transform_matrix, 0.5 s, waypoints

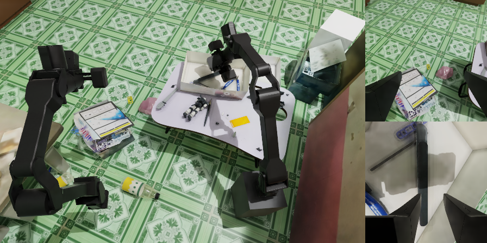R 554 -196 76, 34 24 -91, 86 32 40, 30. L 357 306 289, 77 -3 -64, -3 -100 1, 86. Camera -177 6 873, 49 -3 -87, -7 -100 -1
right matrix: -0.388 0.858 0.337 0.554 0.916 0.319 0.242 -0.196 0.100 0.402 -0.910 0.076; gripper: 0.030
left matrix: 0.642 -0.025 0.767 0.357 -0.007 -1.000 -0.027 0.306 0.767 0.012 -0.642 0.289; gripper: 0.086

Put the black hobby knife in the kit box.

right matrix: 0.150 0.948 0.281 0.501 0.962 -0.205 0.178 -0.159 0.227 0.243 -0.943 0.101
left matrix: 0.641 -0.024 0.767 0.357 -0.006 -1.000 -0.026 0.306 0.767 0.012 -0.641 0.289
